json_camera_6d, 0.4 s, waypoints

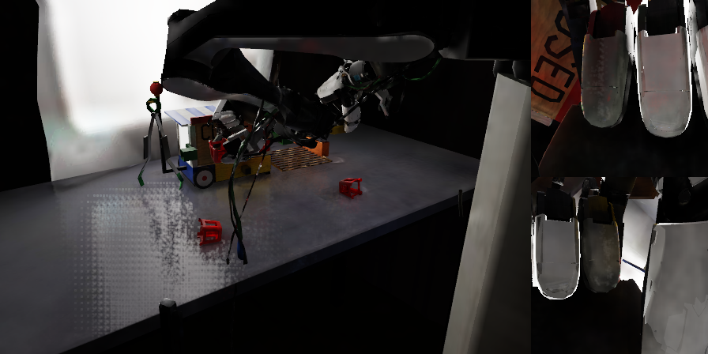R 197 -128 1095, -17 89 43, 46 46 -76, 14, tips 41 90 66, 42 50 71, 27 74 5, 41 73 -7, 56 69 -19. L -92 -55 922, -30 73 61, -44 -67 60, 32, tips 34 -102 74, 36 -44 77, 19 -74 13, 33 -75 -2, 47 -74 -14. Camera 412, 0 -92 -38
{"right": {"position": [0.197, -0.128, 1.095], "rotation": [0.873, -0.070, 0.483, 0.459, 0.456, -0.763], "gripper": 0.014, "thumb": [0.041, 0.090, 0.066], "index": [0.042, 0.050, 0.071], "middle": [0.027, 0.074, 0.005], "ring": [0.041, 0.073, -0.007], "little": [0.056, 0.069, -0.019]}, "left": {"position": [-0.092, -0.055, 0.922], "rotation": [-0.849, 0.089, -0.521, -0.437, -0.673, 0.597], "gripper": 0.032, "thumb": [0.034, -0.102, 0.074], "index": [0.036, -0.044, 0.077], "middle": [0.019, -0.074, 0.013], "ring": [0.033, -0.075, -0.002], "little": [0.047, -0.074, -0.014]}}

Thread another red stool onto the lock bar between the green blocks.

{"right": {"position": [0.197, -0.128, 1.095], "rotation": [0.873, -0.070, 0.484, 0.459, 0.455, -0.763], "gripper": 0.000, "thumb": [0.041, 0.091, 0.066], "index": [0.042, 0.050, 0.071], "middle": [0.027, 0.074, 0.005], "ring": [0.041, 0.073, -0.007], "little": [0.056, 0.069, -0.019]}, "left": {"position": [-0.098, -0.059, 0.936], "rotation": [-0.850, 0.087, -0.520, -0.427, -0.693, 0.581], "gripper": 0.000, "thumb": [0.034, -0.102, 0.074], "index": [0.036, -0.044, 0.077], "middle": [0.019, -0.074, 0.013], "ring": [0.033, -0.075, -0.003], "little": [0.047, -0.074, -0.014]}}
